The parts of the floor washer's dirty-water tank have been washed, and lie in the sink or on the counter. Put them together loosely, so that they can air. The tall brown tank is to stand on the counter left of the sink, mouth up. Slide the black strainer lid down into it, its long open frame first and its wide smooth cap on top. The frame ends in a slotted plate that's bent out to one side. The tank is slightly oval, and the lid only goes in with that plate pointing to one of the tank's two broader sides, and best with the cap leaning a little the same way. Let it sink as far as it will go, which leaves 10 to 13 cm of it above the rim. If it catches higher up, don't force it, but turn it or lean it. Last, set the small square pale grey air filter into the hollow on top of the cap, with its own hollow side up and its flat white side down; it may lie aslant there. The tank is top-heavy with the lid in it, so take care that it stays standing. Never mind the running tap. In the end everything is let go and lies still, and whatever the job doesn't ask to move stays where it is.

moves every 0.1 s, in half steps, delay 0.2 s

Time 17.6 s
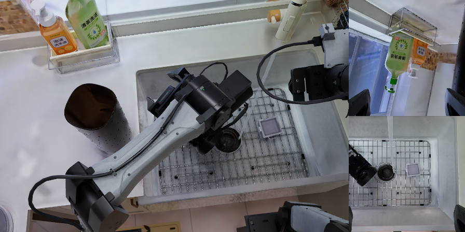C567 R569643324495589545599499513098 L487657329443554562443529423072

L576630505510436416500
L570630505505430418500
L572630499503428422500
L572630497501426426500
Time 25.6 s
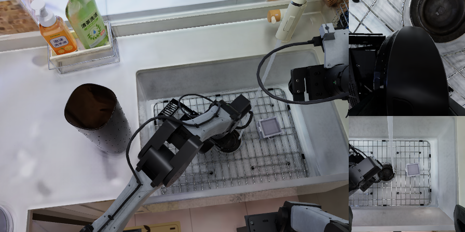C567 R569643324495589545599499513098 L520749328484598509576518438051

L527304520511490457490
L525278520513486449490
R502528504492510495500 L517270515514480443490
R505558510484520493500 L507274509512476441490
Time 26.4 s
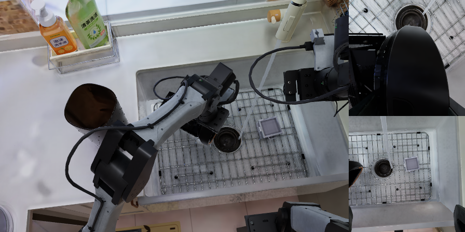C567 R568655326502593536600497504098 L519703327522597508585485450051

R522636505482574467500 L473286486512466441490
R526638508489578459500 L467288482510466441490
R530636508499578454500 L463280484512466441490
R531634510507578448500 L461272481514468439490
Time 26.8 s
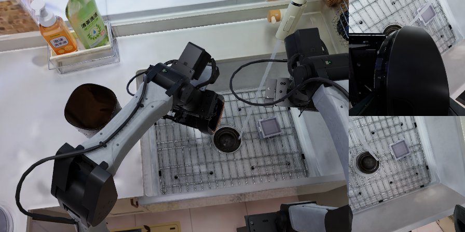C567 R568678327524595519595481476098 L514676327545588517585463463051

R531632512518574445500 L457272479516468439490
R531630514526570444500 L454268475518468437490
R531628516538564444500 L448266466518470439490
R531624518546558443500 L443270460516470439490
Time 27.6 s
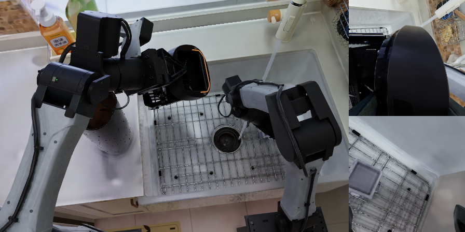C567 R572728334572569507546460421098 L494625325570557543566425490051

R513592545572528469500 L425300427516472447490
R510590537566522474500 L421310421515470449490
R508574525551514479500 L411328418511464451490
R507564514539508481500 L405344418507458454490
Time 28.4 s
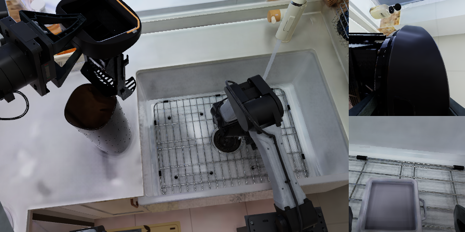C567 R575758341586548518523495403098 L461587317559529575529405514051

R497498510507496492500 L429466457503454486490
R497496510505496492500 L449480460507462492490
R497498508505496492500 L480486463508478499490
R498498506505496492500 L507484462512490503490
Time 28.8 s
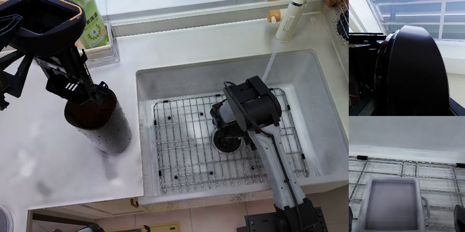C567 R575759341586547519523498403098 L444583313538529588512404526051

R498498506505496492500 L514486475510498503490
R498498506504496494500 L509494487504500500490
R498498506504496494500 L507490488
R498498504503496492500 L509484487
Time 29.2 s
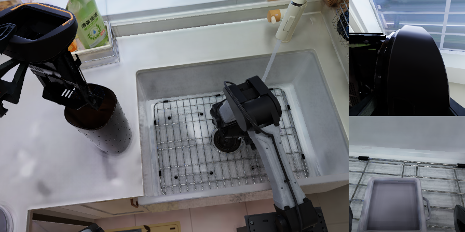C567 R575759342586547519523498403098 L442586312533530589509405528051

R500498502501498492500 L509482485506500502490
R500498502503496492500 L509482483506500502490
R498498502503496492500 L509478483508500503490
R500498502503496492500 L511472481512500505490
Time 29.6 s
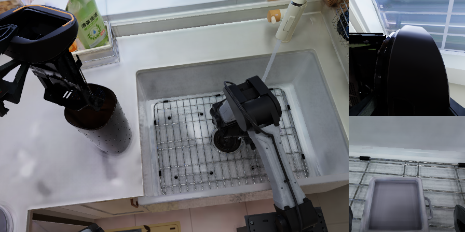C567 R575759342586547520523499403098 L441587313534531589508405531051

R500498500501496492500 L513470479514500505490
R500498500501496492500 L513470479512500505490
R500498500501496492500 L514470477512500505490
R500498500501496492500 L514468477512500505490
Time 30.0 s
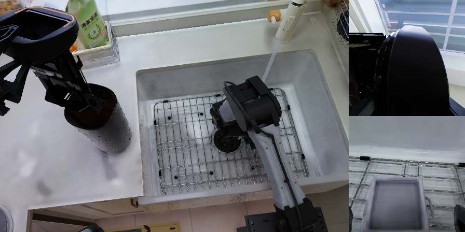C567 R575759342586547520523499403098 L441588314534532588507405532051

R500498500501496492500 L514468477512500505490
R500500500500498494500 L514468477514500505490
L514468477514500505490
L514468477514500505490
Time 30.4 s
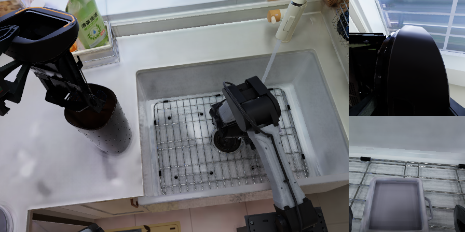C567 R575759342587545521524499403098 L441588314534532588507406532051

R500500500 L500500500500500500490
hold
hold
L505488490506500502490
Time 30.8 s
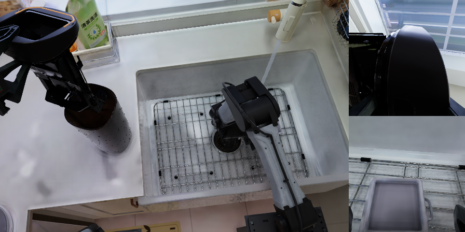C567 R575759342587544521524499403098 L440590315534534588506406534051

L509480483508500505490
L509480483508500505490
L509478483510500505490
L509478483510500505490
L509478483510500505490
L516472471513500509490
L521466461519498511490
L523466457521498513490
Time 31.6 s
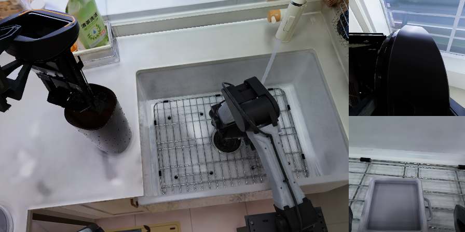C567 R575759342587544521524499403098 L440591316535535587505407536051

L525468456521498511490
L523474459517498511490
L518480467515498509490
L516482471515496509490
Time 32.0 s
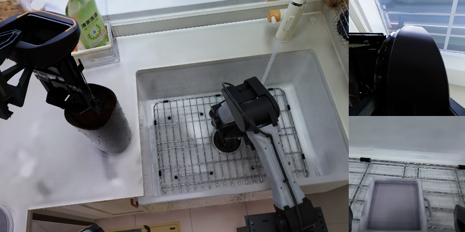C567 R575759342587544521524499403098 L442590312533531589508405530051

L516482469515496509490
L518482465515496509490
L520478465515498509490
L516484477512498505490
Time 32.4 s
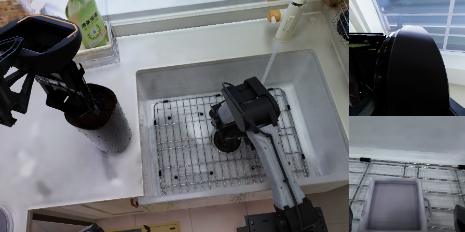C567 R575759342587544521524499403098 L442591310531529590510404528051

L509490493506500500490
L504490496
L504486494
L507484492
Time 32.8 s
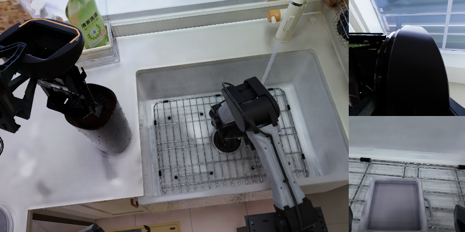C567 R575759342587544521524499403098 L443592309530528591511404526051

L509484491506500500490
L509484491506500500490
L509484491506500500490
L509484491506500500490
L507484490506500500490
L507484490506500500490
L509484491506500500490
L511484491506500500490
L509484491506500500490
L507484490506500500490
R512508507502504500500 L510494499504498502490
R523518514504506498500 L516506505
R533532514500506498500 L515518513502498502490
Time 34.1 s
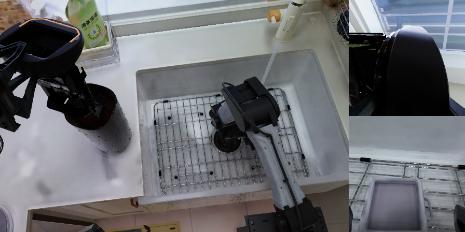C567 R575759342587544521524499403098 L443592309531529591511404527051

R543540513498504496500 L513522511500494502490
R544536507494502498500 L514518505502494504490
R538528505494500498500 L512516503504492504490
R520512503 L510514503506492504490
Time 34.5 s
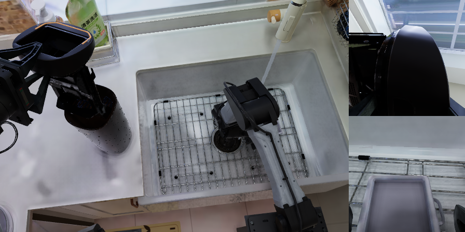C567 R578766344588543520522501402098 L445600315532534588512406532051

R508504499498498498500 L508516503506494504490
R504502500 L504514496506494504490
R504500498 L505514492508494503490
R508500497 L505508488512496503490
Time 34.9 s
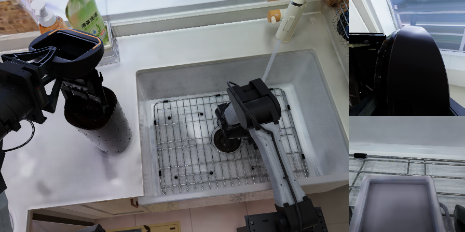C567 R580767345588543521523501403098 L446608318531538587513407535051

R508500497 L505506484512496503490
R508500497 L505506482512498501490
R508500497 L503506484512498501490
R508502497 L503506484514498499490
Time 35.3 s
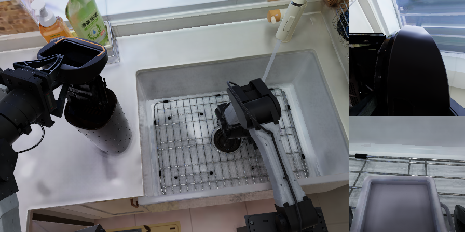C567 R580767345588543521523501403098 L446615318530538588513407535051

R506500494 L505504482514500499490
R505500492 L507506480514502497490
R505500492 L509504481514504497490
R504500494 L509508483514502497490
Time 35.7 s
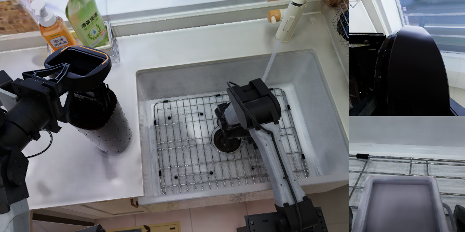C567 R580767345588543522523501403098 L445622318530537588513407534051

R504500494 L507510482512502497490
R504502494 L505514484510502499490
R504502494 L505514488510502499490
R504502494 L507510490510502499490
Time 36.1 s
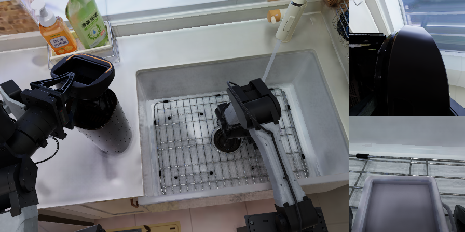C567 R580767345588543522523501403098 L445630317531536588512407533051

R504500494 L507504490510502499490
R504500494 L505494488510500501490
R504500494 L501494490508498505490
R504502494 L501492492506496504490
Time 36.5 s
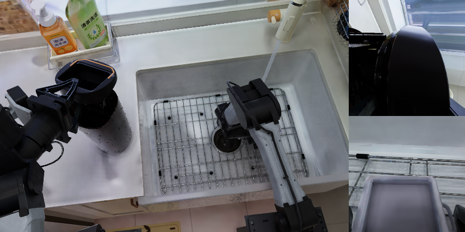C567 R580767345588543522523501403098 L445633317532533589513406531051

R504500494 L501492492504496504490
R504500496 L500492494504496504490
R504500496 L498492494504496504490
L496492494504496504490
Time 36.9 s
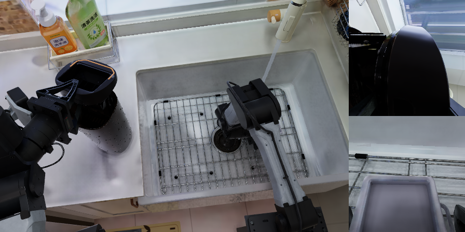C567 R580767345588543521523501403098 L445633317531533589513406531051

L498492494504496502490
L498492494504496504490
L498492494504496504490
L498492494504496504490
L498492494504496504490
L498492494504496504490
L496492494504496504490
L496492494504496504490
R500500502500502500495 L500488494506498504519
R500500502500500500495 L502484494508500505519
R498500504502500500490 L500484496508498505516
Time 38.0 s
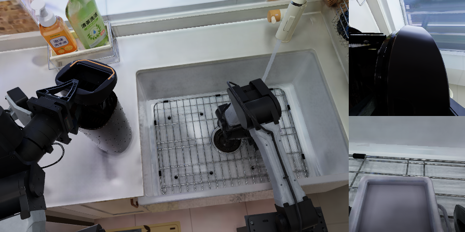C567 R580767344588543521523500403097 L445633317531533589513406531052

R500500504500500500490 L500486496506498504500
R500500502500500500490 L498490498
R498500504502500500490 L500490498
R498500502500500500490 L500490498
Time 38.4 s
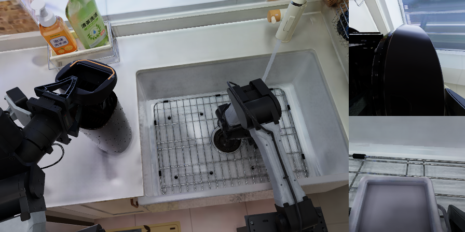C567 R580767344588543521523500403083 L446632317531532589513405530069

R500500502500500500495 L500490498
R498500504502500500495 L500490498
R498500504502500500495 L500490498
R500500502500500500505 L500490498
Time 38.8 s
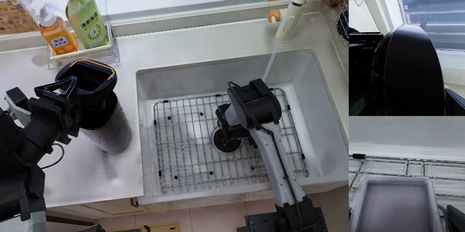C567 R580767344588543521523500403082 L446632317531532589513405530069

L500492498
L500494498
L500496500
L500496500
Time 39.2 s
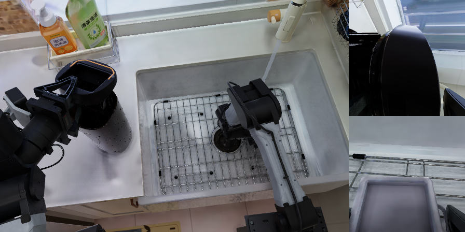C567 R580767344588543521523500403082 L446632316530532590514405528069

L500496500
L500496500
L500496500
L502496500
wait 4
R502470498498500498500 L500510494492502497500
R507440492494500496500 L499522490484502495500
R484412493490494503500 L499508490490502497500
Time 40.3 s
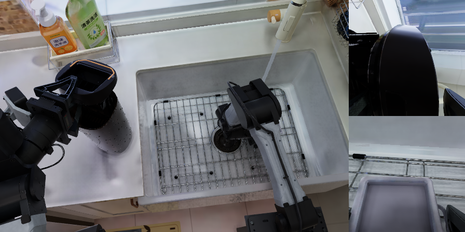C567 R580767344588542521523500403082 L446632316530532590515405528069

R453390509493488514500 L496482494502502500500
R422368523494480524500 L495466490508502503500
R402362520490472529500 L493460484508502501500
R391364513488464533500 L495464478506504500500
